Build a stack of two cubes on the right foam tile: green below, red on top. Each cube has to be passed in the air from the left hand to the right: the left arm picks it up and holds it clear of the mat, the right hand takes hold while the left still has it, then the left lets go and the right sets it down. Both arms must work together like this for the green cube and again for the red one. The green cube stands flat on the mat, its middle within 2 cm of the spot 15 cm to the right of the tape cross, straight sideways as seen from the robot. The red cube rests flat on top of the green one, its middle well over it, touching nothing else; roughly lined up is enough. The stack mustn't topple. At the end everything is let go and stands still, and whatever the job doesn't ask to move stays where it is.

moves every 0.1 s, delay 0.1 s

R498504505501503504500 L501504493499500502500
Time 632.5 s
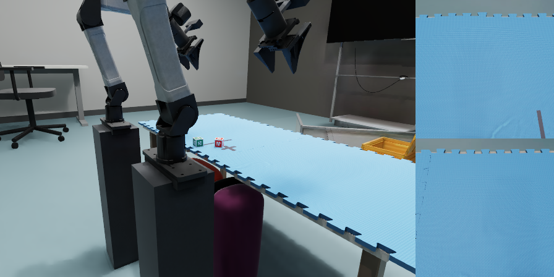C515 R552504432559572537553500415074 L484502536561570538553499415074

R496509511501506508500 L502509487498501503500
R492518522502514521500 L503522470495502510500
R486531530502522535500 L503535454491503517500
R481543530501528546500 L500547446487503525500
R474548523501532552500 L495557446485501533500
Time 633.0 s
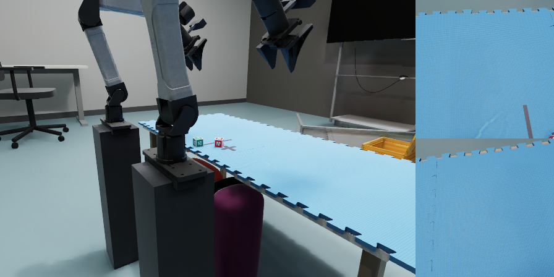C515 R554503441553577536542513410074 L488504526561573532548499412074

R468544519501533554500 L490559451484500536500
R465538520502533555500 L487557452485500537500
R465534520503534556500 L485556453485501537500
R465532521503534557500 L485556453486502536500
R466531521503535558500 L485560454486502534500
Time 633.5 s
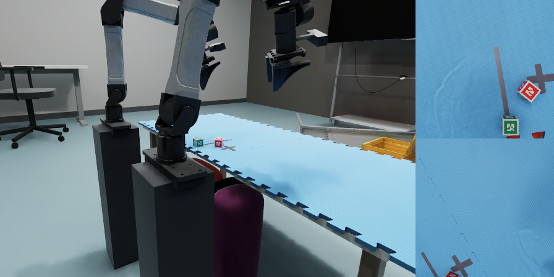C515 R550516452516595528495529405074 L492523507531594514542500409074

R468529523503534558500 L484563455487502532500
R469526526503533555500 L485558464489501524500
R471523528503531552500 L487552473492500517500
R475519528503527545500 L489538484495499511500
R478519525502523540500 L489534490497498508500
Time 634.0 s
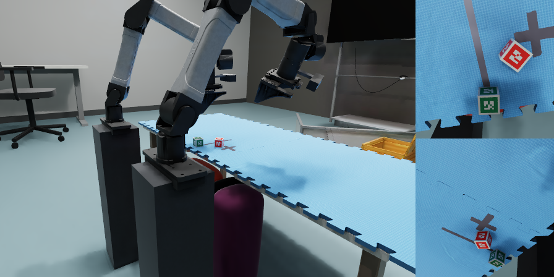C515 R543526460476590536449520416074 L491542495505600503538501407074

R481519518500517532500 L489527492498499507500
R485519514499513525500 L488523493498499507500
R489517509499508517500 L488519493498500506500
R492515505499506512500 L488518493498500507500
R493515503498503510500 L486518493498500507500
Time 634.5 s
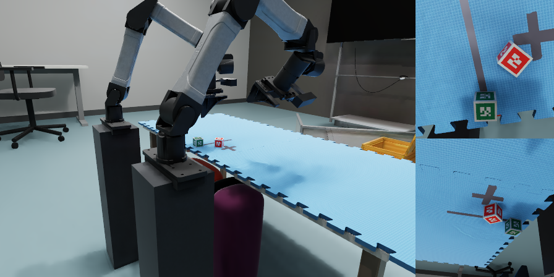C515 R540528467459579546429505429074 L492546494505600502539500408074

R493515501497502509500 L486517493498500508500
R493515500497501509500 L487515494498500507500
R493515500497501508500 L492509496498500505500
R493514499497501507500 L496503499
R493509499498501505500
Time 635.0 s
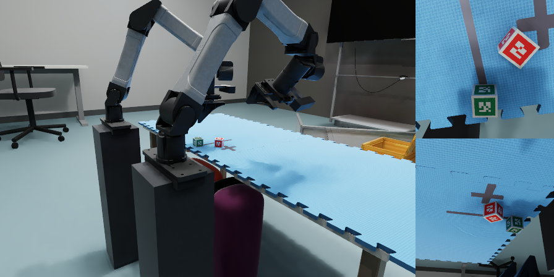C515 R539530468457577547428502431074 L489550492499600501539501408074

R496504500
R498501501
hold
hold
hold
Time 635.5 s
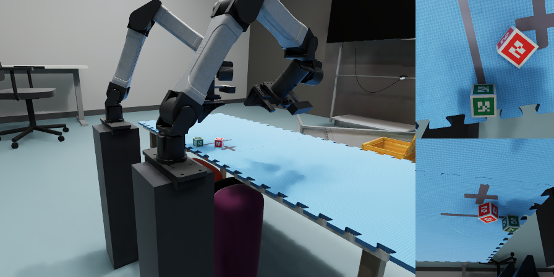C515 R538532468454576546427497432074 L489550492499600500539500408074

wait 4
L501506501
L503512502
L505529503500499500500
L509543504501498498500
L511551504501498497500
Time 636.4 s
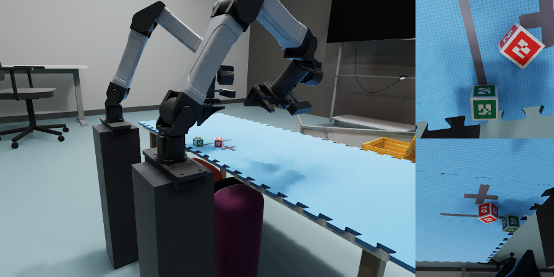C515 R538532468454576546427498431074 L488553492496600500539501408074

L513552505501498496500
L515539505501498493500
L516527505501498492500
L515514505501498492500
L514508504501498493500
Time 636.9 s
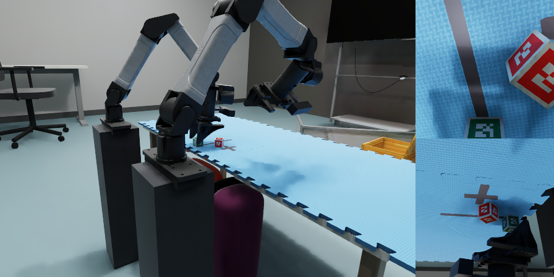C515 R538532468454576546427498431074 L488571492493600499539502408074

L510505504501498495500
L507504504501498496500
L505504503501498497460
L505504503501498497460
L504503503501499497460
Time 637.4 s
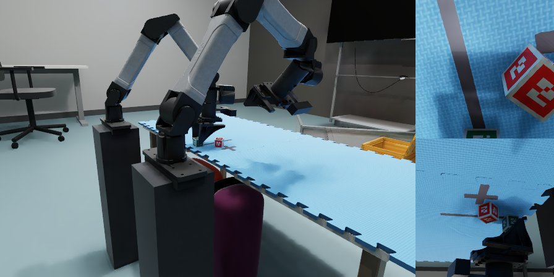C515 R538532468454576546427498431074 L490572492497600500540501408050

L502502503501499498461
L502501502501499499470
L502500501500500499471
L502499501500500499471
L501500501500500499471
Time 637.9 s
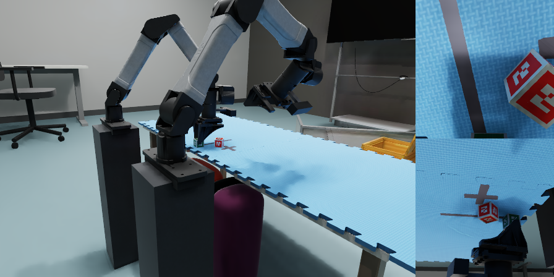C515 R538532468454576546427498431074 L491572493498600500541501409029

L501500501
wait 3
L501491500
L501482500
L506463499492496495490
L510443498484492489490
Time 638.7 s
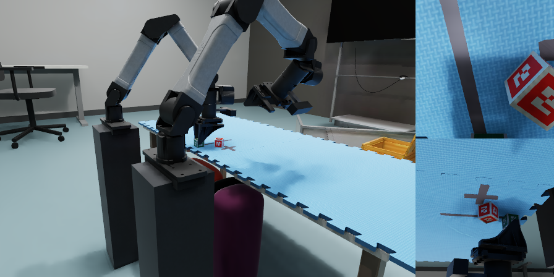C515 R538532468454576546427498431074 L491573493498600500541500409029

R499498502 L519430497476489483490
R498497503 L525427494471488480490
R495493509501500501500 L529436487468488480490
R492490514502500502500 L532444482466489481490
R491487518503500503500 L539449479467490480490
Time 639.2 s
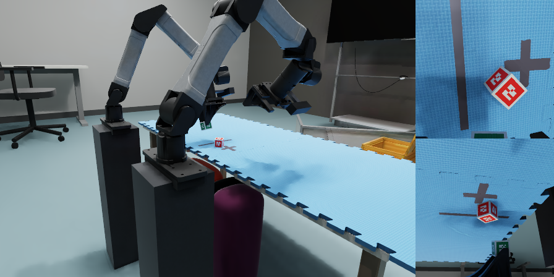C515 R536532469454576545428497431074 L498555496521594475553467422029

R491484521505501503500 L549450480469490478490
R492484522505502503500 L553457481475491479490
R494485522506502503500 L553465482480493482490
R496488520506502502500 L541477483487496487490
R498491518505502501500 L530488485492498492490
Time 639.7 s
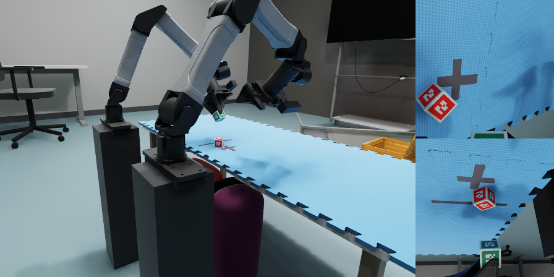C515 R531530475449573546429495430074 L511545491543577453553436445029

R500493513504502500500 L518492488495500496490
R501495510504502500500 L512493489497501498490
R502495507503502500500 L509492491497502498490
R502495505 L508492492498502498490
R501495504 L508492492498502498490
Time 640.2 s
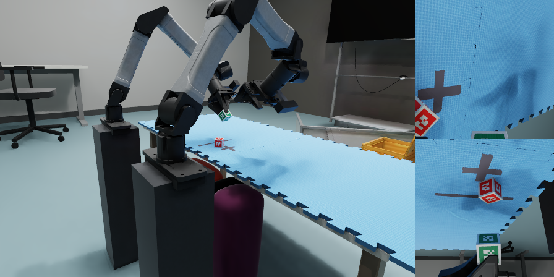C515 R530530478450572548428497431074 L515545490547573451552432449029

R500495503 L508492492498502498490
R500495503 L506493493
R500496502 L504496496
R500496502 L501499498
R500497501
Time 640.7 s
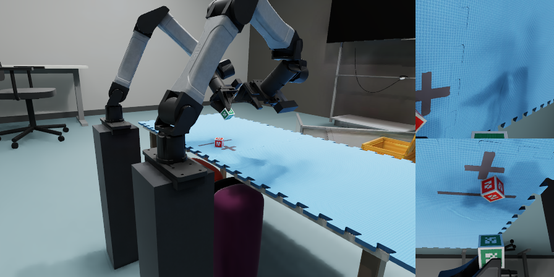C515 R531529479450571550427497431074 L518543488548571449550430449029

R500497500
R500498500
R500498500
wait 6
R497504502
R495510505
R486523511
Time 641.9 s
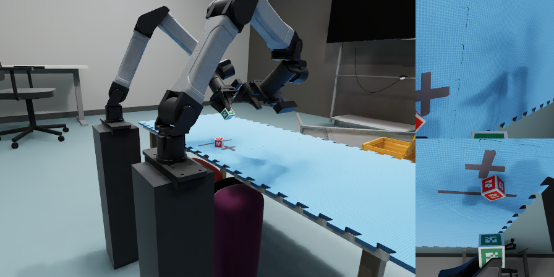C515 R530530479450571550427497431074 L518543488548571449550430449029

R481532518
R477535522
R479532525
R488524521503502497500
R495517517502502498500
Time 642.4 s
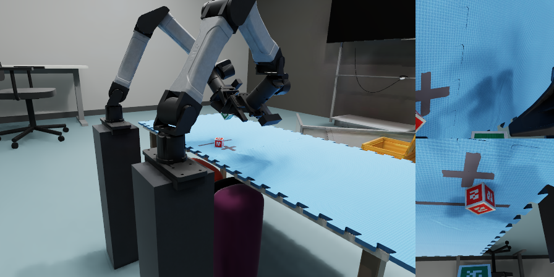C515 R519542484448571547429495430074 L518543488548571449550430449029

R503510511502503498500
R505508506
R504508502
R502507500
R502506499
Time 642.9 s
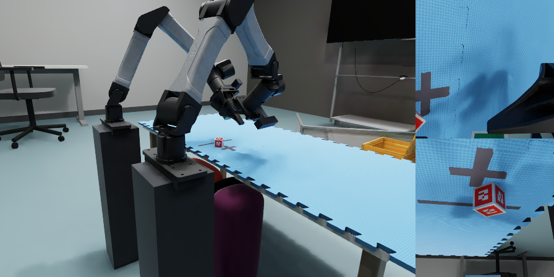C515 R518544488450571551428499431074 L518543488548571449550430449029

R501506499
R501506499
R501506498
R501506498
R501506498
R501506498
R501505499
R501505499
R501503499
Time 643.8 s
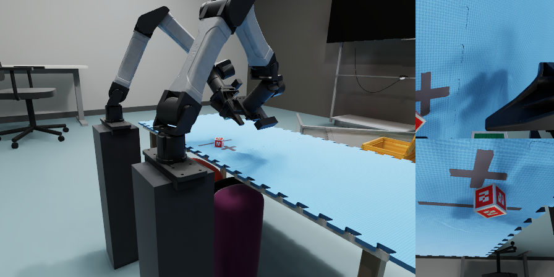C515 R518544488450571550428498431074 L518543488548571449550430449029

hold
hold
hold
R500500500500500500460
R500500500500500500460
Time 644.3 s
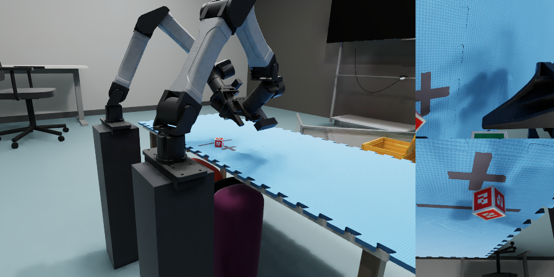C515 R518545488450571550428498431074 L518543488548571449550430449029

R500500500500500500460
R500500500500500500463
R500500499499500500471
R500500499499499500471
R500500499499500500471
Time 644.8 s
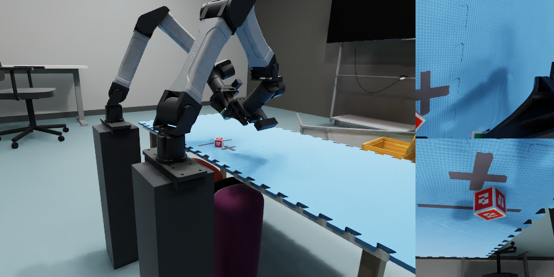C515 R518545488450571550427498431030 L517543488548571448550430449029

hold
hold
L500500501501500500519
L500500501501499500519
L500500501501499500519
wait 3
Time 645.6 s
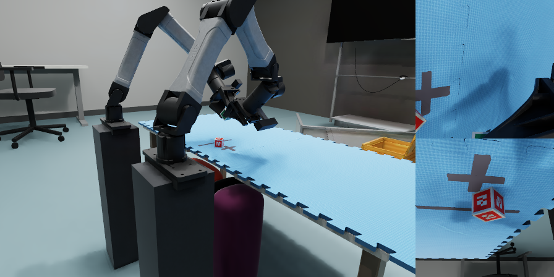C515 R518545488450571550427497431029 L518543488548572449550430449048

hold
R504503496 L496494504500500501523
R509507492 L493489507500499501523
R518513478495499494490 L487481512505493509512
R529518464488499488490 L483473515510487517500
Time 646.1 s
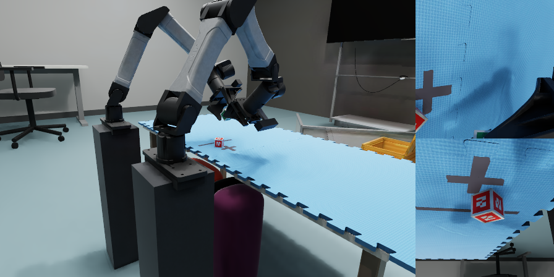C515 R519546487450572549428497431029 L517543488546573449552432449073

R533518457481499482490 L485474513515481522500
R532516457477499477490 L490478507517479524500
R528513460475497474490 L492494500518477526500
R529509461474497472490 L491508496517477529500
R533505461475497470490 L490518498517475531500
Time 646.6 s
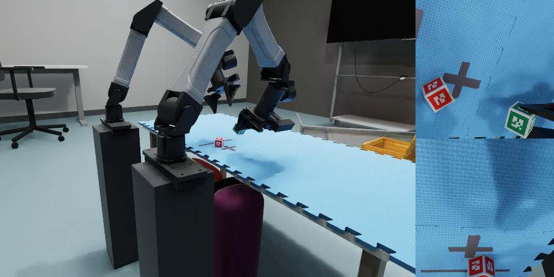C515 R530557471466590527426492433029 L514539490533590472577457452071

R536503461476497469490 L492526503517474532500
R534508465482498474490 L490532506516476531500
R530514467486498479490 L488532506515479528500
R521519474492498486490 L487525505510485519500
R518521483497498490490 L490518504506491512500
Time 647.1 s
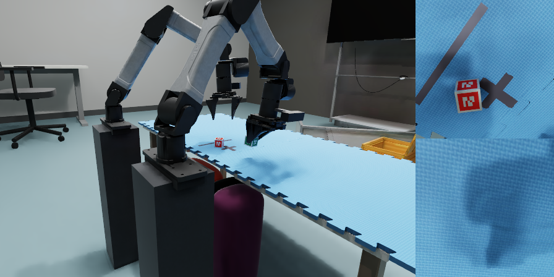C515 R538564457489599499427491432029 L514549489506600496595493470071

R518516494502499492490 L492509503503495506500
R515514500503499493490 L495505502502497504500
R510511502503499495490 L495504501501498504500
R506509502502499497490 L495504500500499503500
R505506501502499497490 L495503499500500503500
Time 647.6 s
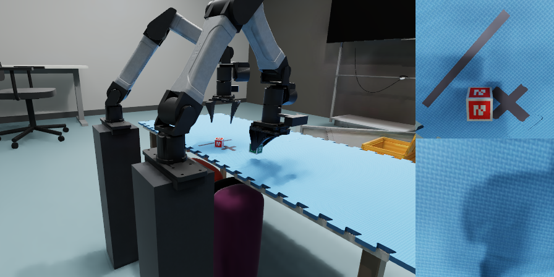C515 R541568454495600497427494432029 L513552490501600501597499476071

R504505501502499497490 L495504499499500503500
R504505501502499498490 L495503499499500503500
R503505501 L495503499499500503500
R503503501 L497502499
R502502500
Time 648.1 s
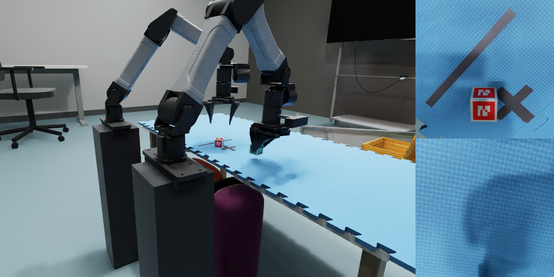C515 R542569454497600498428496431029 L512553490498600501597502476071

R502502500
L502498500
L502498500
L502498500
L502498500
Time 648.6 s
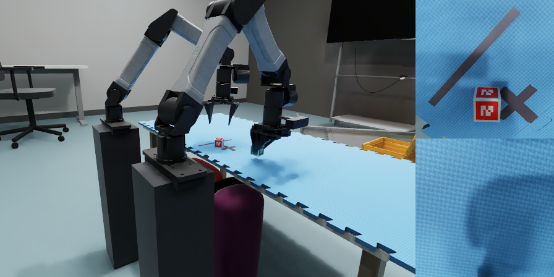C515 R543569454498600498428497431029 L511553490498600500597502476071

L502498500
L502498500
L502498500
L502499500
L502499500
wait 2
R499501500 L501505502
R499503500 L501511504500501500500
R499507500 L502527506
R499510500 L503542507500503499500
R499512501 L504551508500503499500
R499511501 L501554508500503499500
R500509501 L502543506501503498500
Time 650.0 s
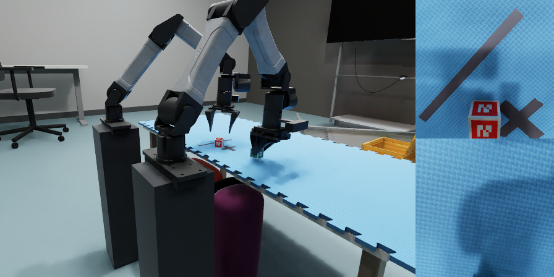C515 R542572454497600498428496431029 L512563490496600500597504475071

R500506502 L502531505501502497500
R500504502 L504517504501502496500
R500502501 L503511504501502496500
R499502501 L500509503500502497500
R499502500 L497509503
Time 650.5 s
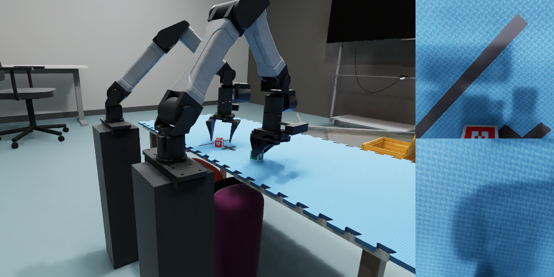C515 R543574454497600498428497431029 L513570491497600500597503475071

L496508503500502499460
L496507503500502500460
L497505503500502500460
L500503503500501499464
L500503502500500500470
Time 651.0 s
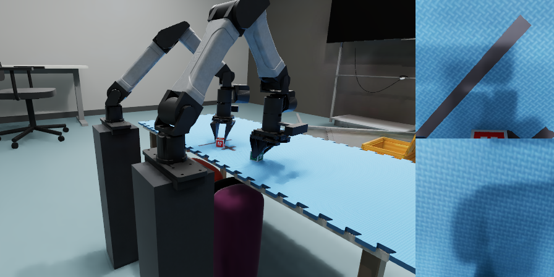C515 R542574454497600498428497431029 L512572492498600500596502473030

L499502500500500500471
L499501500500500500471
hold
hold
hold
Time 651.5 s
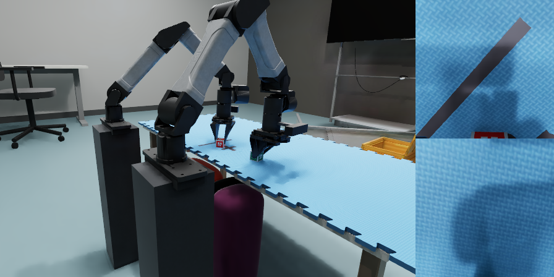C515 R542574454497600498428497431029 L512573492498600500596502473029

hold
R500500500500500500530 L499493500
R500500500500500500530 L500487500
R500500501500500500529 L500474499496506493490
R500500500500500500508 L501461499491511486490
R500492500500500500512 L503453498487516479490
R500483500500500500516 L512447497486518472490
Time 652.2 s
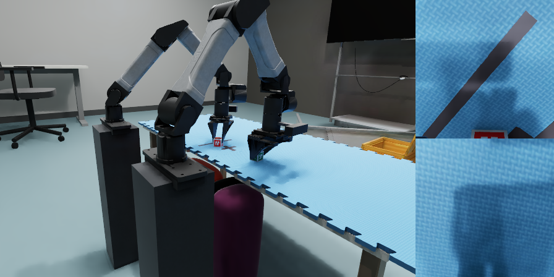C515 R542574454497600498428497431058 L510572492499600497595500470029

R498460503503500503508 L520447495485520468490
R497436506506500506500 L521449493485521467490
R497417513514500511500 L519451491484522467490
R498407518522501516500 L517451491484522467490
R492410520527500521500 L516450490485521468490
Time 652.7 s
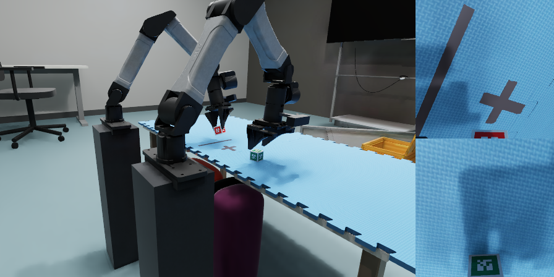C515 R542566455492600500428494431074 L511559492524594476583467456029

R482418520528499526500 L516448490486520469490
R473423525528498529500 L517450488488517473490
R468423531529497529500 L516453487490515476490
R467433536526498527500 L514464488494511482490
R467446537522498525500 L513473490497507486490
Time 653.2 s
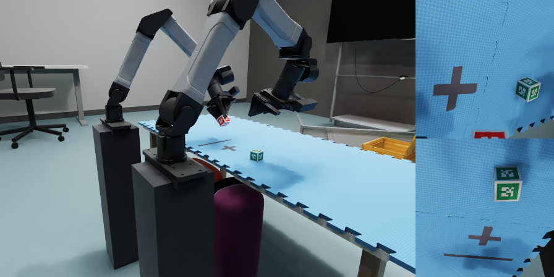C515 R541538466468588535427501432074 L514549489542577452560437450029

R469466534516499521500 L512477494499504489490
R469481533511499516500 L511478496500502491490
R474489525507499511500 L509480496500502493490
R481495518504500508500 L507480496500502494490
R491497510503501505500 L507481496500502494490
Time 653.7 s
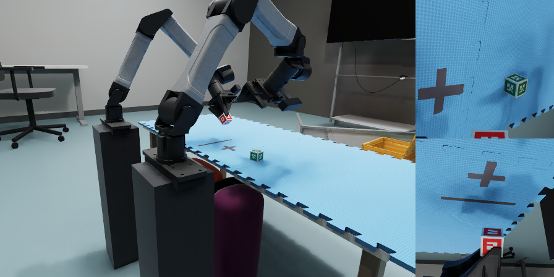C515 R532529477452574548428499430074 L516548489544574449555433450029

R497497507502502504500 L507481497500501494490
R498497505502501503500 L507481498501501494490
R497497505501501503500 L506483499501501495490
R497498504 L506488499501501496490
R497498504 L504494499
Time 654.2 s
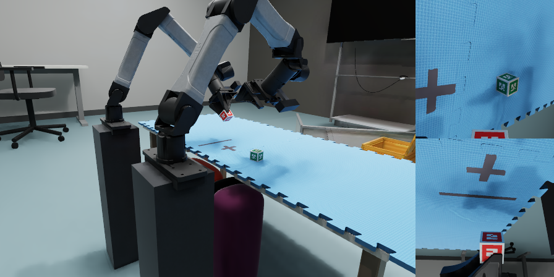C515 R531529478451572549428498431074 L517544488547572449552431450029

R497498503 L502499499
R497499503
R498499502
hold
hold
